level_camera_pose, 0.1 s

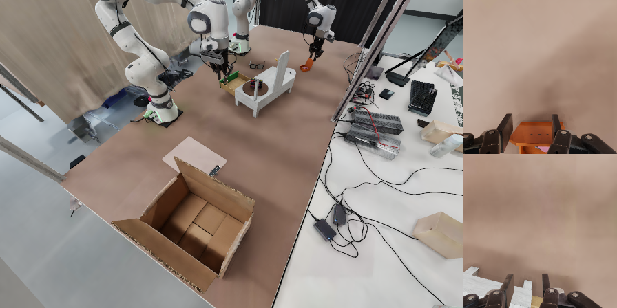R -61 592 947, 0 100 0, -87 0 49, 36. L 665 789 1538, -2 100 2, 39 3 -92, 47. Camera 864, -1 81 58, 100 2 0
R485648487500600500413500549036 L666697634498600502539503408047

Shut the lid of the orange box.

L660699630499600500541501409047
